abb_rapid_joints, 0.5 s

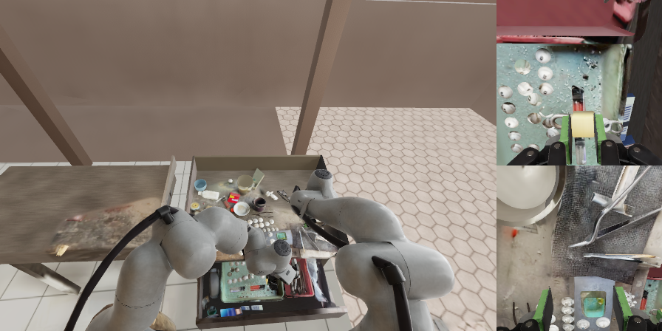R joints 3 11 1 -125 1 136 82, 554 -266 137, 0 0 -100, -98 -21 0, 62. L joints -21 34 -28 -128 35 151 4, 311 -108 -35, -3 3 -100, -99 -17 2, 24. Camera -46 10 1099, 70 2 -71, 7 -100 3
T_ROB_R: MoveAbsJ [2.7,11.3,1.4,-125.0,0.6,136.1,82.0], vmax, fine, tool0;
T_ROB_R: g_MoveTo 61.7;
T_ROB_L: MoveAbsJ [-21.1,34.5,-28.0,-127.8,34.7,151.2,4.1], vmax, fine, tool0;
T_ROB_L: g_MoveTo 24.2;

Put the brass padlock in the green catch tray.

T_ROB_R: g_MoveTo 62.4;
T_ROB_L: MoveAbsJ [-27.8,43.7,-19.9,-122.2,41.0,158.6,-1.9], vmax, fine, tool0;
T_ROB_L: g_MoveTo 0.0;
